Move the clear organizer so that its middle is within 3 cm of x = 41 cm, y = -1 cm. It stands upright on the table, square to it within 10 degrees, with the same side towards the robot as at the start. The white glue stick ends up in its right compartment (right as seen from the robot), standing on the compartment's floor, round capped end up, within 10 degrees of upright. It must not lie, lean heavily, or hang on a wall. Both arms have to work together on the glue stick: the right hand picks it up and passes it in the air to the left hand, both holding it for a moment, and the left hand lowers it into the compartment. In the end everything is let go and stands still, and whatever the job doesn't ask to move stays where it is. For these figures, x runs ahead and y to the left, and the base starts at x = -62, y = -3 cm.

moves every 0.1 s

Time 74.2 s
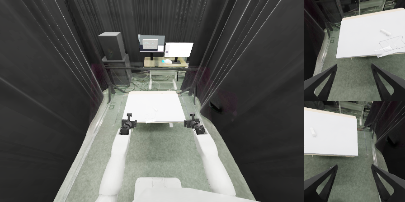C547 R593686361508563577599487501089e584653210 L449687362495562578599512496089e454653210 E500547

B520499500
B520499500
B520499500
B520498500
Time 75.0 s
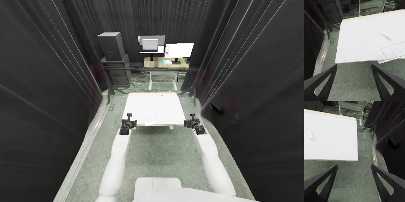C546 R591681363508563577599487501089e582649212 L446683363495562578599512497089e452649212 E500547

B519498500
B519499500
B519499500
B520499500
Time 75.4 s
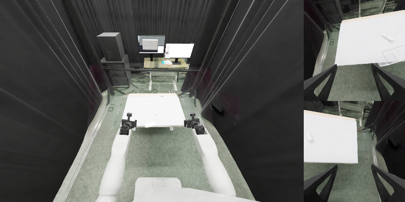C547 R587690358509563577599487500089e576657208 L442691360496562578599512495089e446657209 E500547

B520498500
B520498500
B520498500
B520498500
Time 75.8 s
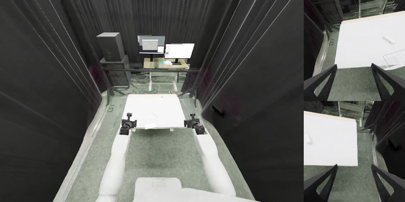C547 R588685360508563577599487501089e579652210 L444686362495562578599512496089e449652210 E500547

B520498500
B520498500
B520499500
B520499500
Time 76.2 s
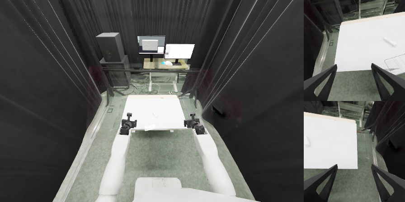C546 R591687360508563577599487501089e582654210 L446688361495562578599512496089e452654210 E500547

B520499500
B520498500
B520498500
B520498500
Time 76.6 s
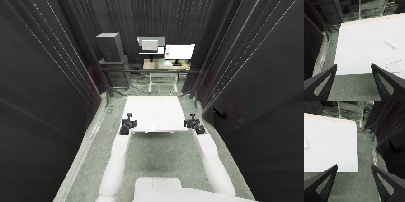C547 R590685355508563577599487501089e581652205 L445686356495562578599512496089e451652205 E500547

B519498500
B519499500
B519499500
B520499500
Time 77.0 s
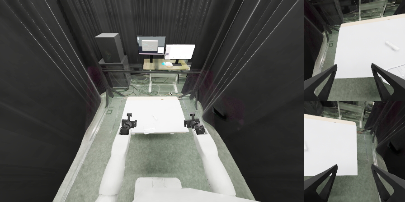C547 R590687360508563577599487501089e580654210 L445688361495562578599512496089e450654210 E500547

B520498500
B520498500
B520498500
B520498500
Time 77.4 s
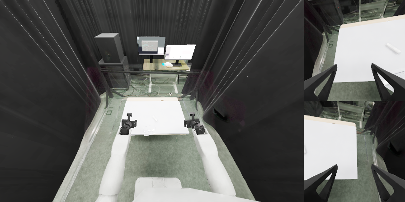C547 R591686361508563577599487501089e582653211 L446687362495562578599512497089e452654211 E500547

B520498500
B520498500
B520498500
B520499500
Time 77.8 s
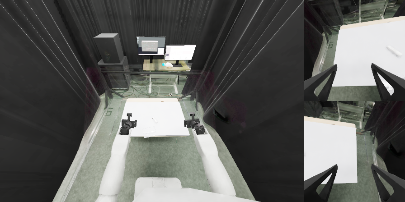C547 R587691364508563577599487501089e578658213 L443692364495562578599512497089e448658213 E500547

B520499500
B520499500
B520498500
B520498500
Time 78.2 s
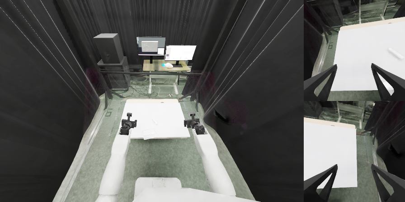C547 R588687358508563577599487500089e577654208 L443688360496562578599512496089e447654209 E500547

B520498500
B519498500
B519498500
B519498500
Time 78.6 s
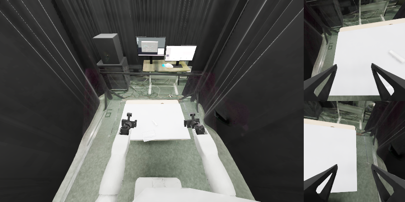C547 R590686359508563577599487501089e581653208 L445688359495562578599512496089e451654208 E500547

B520499500
B520499500
B520499500
B520498500
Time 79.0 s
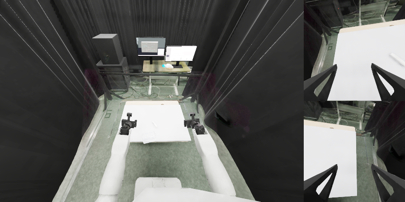C547 R591688359508563577599487500089e581655209 L447689361496562578599512496089e451655209 E500547

B520498500
B520498500
B520498500
B520499500
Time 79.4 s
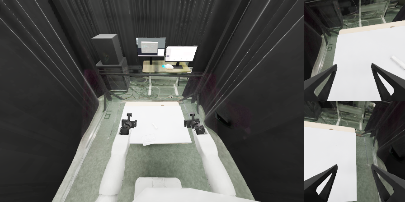C547 R590683363508563577599487500089e580650213 L445684365495562578599512496089e450650214 E500547

B520499500
B520499500
B520498500
B520498500
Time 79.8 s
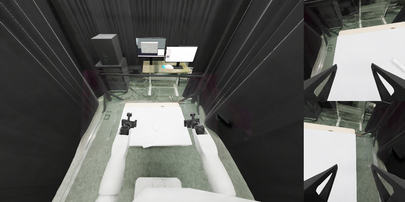C547 R592685358509563577599487500089e581652208 L447686361496562578599512495089e451652209 E500547

B520498500
B520498500
B515499500
B510499500
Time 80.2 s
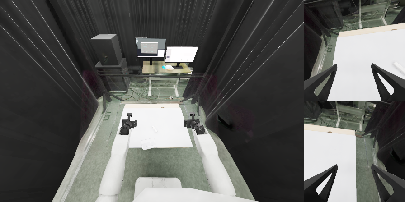C547 R594687360508563577599487501089e584654210 L449688361495562578599512496089e454654210 E500547

B505499500
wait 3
R498500501e500500501
R492499504500499501500e501500503
R484497508501498502500e501500506
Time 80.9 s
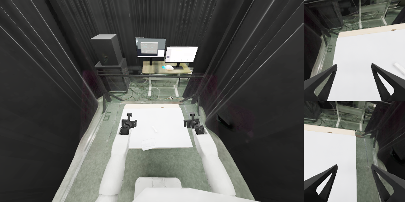C547 R592687360507563577599488501089e584654210 L449688361495562578599512496089e454654210 E500547

R473496512501496503500e502500510
R466493516501495504500e502500515
R462491518501495504500e504499518
R456489520501494504500e505499521
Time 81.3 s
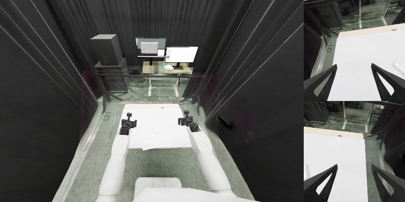C547 R576685366497563578599494509089e585654215 L449688361495562578599512496089e454654210 E500547

R450490519500492505500e505498524
R447490518500492505500e505497526
R445490517500492504500e506496527
R442490514499491504500e507495529
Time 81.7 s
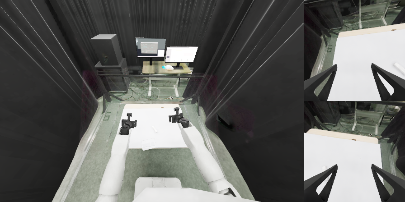C547 R552682371483563576598502521089e587653224 L449688361495562578599512496089e454654210 E500547

R442491511498491504500e508494530
R444493508497490503500e509493531
R446496504497490502500e509492531
R450499500496491501500e510491531
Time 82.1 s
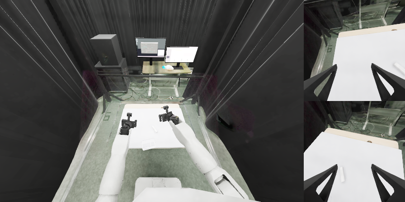C547 R526681371468565569593509535089e589650236 L449688361495562578599512496089e454654210 E500547

R453503496495491500500e510490531
R459506494495491498500e511488532
R466509493495492497500e511487531
R472512491494492496500e511486530
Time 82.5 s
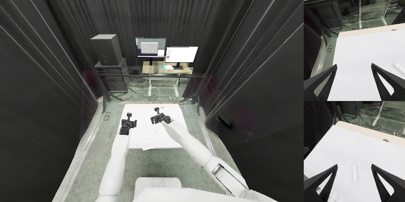C547 R507686366461572558588511546089e593646247 L449688361495562578599512496089e454654210 E500547

R479516490493493495500e511486530
R486518489494494494500e512485529
R493519490494495493500e513484527
R500520490494495492500e512484525
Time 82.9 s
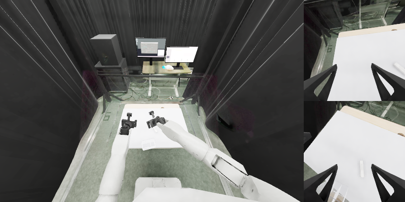C547 R500695358461580545584510553089e597640257 L449688361495562578599512496089e454654210 E500547

R505520491494496492500e512484524
R510520492494498492500e512484522
R515521494495498492500e512484520
R518519496495498492500e511485519
